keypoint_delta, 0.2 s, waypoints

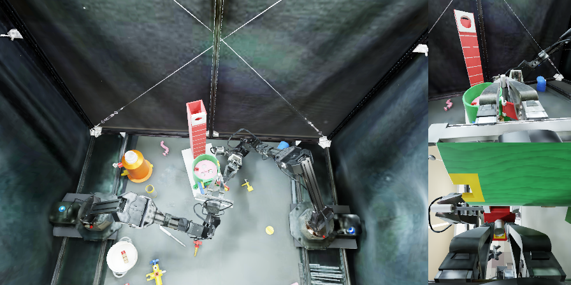R 87 1103 356, -53 -2 -85, -1 100 -2, 12. L 59 1020 348, 21 -22 95, 98 0 -22, 10. Camera 1226, 4 90 44, 100 -4 0

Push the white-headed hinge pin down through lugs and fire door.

R500500500500512500501488501 L499516499490501502510501497
